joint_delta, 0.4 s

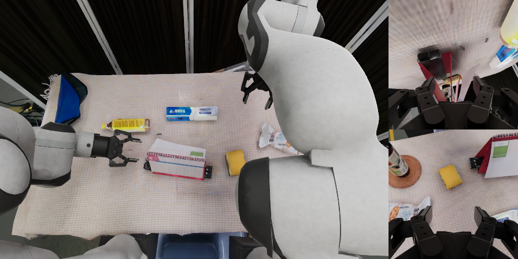R joints 42 29 -46 -96 25 87 137, 527 -179 232, -47 12 -88, 22 97 2, 65. L joints 15 15 12 -147 -63 110 -45, 367 243 88, 10 -85 -51, 97 -4 26, 60. Camera 164 0 860, 37 4 -93, 8 -100 -1

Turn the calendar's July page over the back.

R501505498501494491491499 L506487508498526474478499
